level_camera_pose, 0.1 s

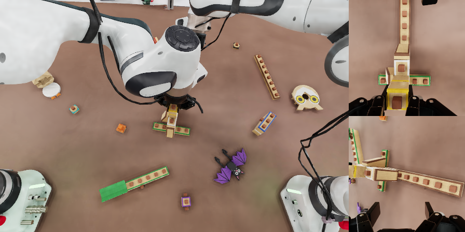R 83 671 447, -11 79 -60, -3 60 80, 78. L 18 638 283, -2 100 2, 99 2 -17, 32. Camera 790, 3 93 37, 100 -3 0
R521668362489579440497560580078 L505660321498600502599502483032

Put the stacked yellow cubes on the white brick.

R521668362489579440497560580079 L505661321499600502599502483000
